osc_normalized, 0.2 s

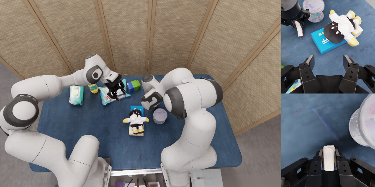R 434 -155 33, -6 -20 -98, -95 32 -1, 20. L 434 84 180, -36 -45 -82, -82 57 5, 58. Camera -101 -17 1158, 49 -3 -87, -5 -100 1

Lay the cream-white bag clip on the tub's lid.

[-0.049, -0.017, 0.174, 0.000, 0.000, 0.000, 1.00, 0.000, 0.000, 0.000, 0.000, 0.000, 0.000, -0.36]
